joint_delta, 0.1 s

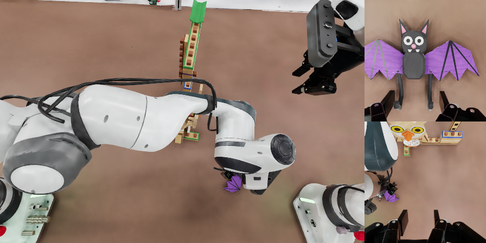R joints 53 -45 -14 -146 -9 111 -37, 290 -303 370, 9 12 -99, 99 -14 8, 46. L joints -62 66 -34 -62 39 114 37, 138 -213 16, 6 7 -100, -70 71 1, 72. Camera 5 1 790, 37 -2 -93, 2 -100 3

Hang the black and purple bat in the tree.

R500500500500500500500501 L503500498500498501503459
